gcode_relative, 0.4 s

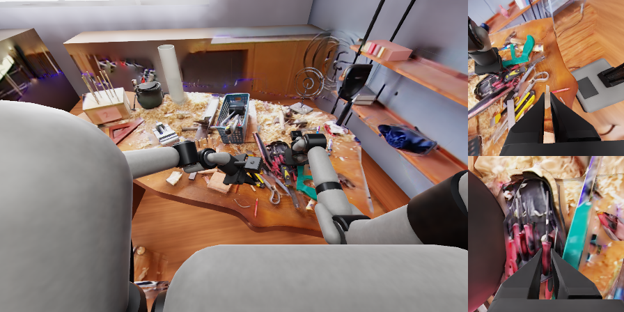R 604 -199 32, 48 0 -88, 1 -100 1, 15. L 416 -6 138, -7 -72 -69, -90 34 -26, 9. Base. Camera 64 62 626, 69 0 -72, 0 -100 0

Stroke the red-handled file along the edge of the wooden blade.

T1 G91 G1 X-12.0 Y1.5 Z26.0 A0.9 B3.2 C-0.1 S0.0
T2 G91 G1 X0.0 Y0.0 Z0.0 A0.0 B0.0 C0.0 S0.0
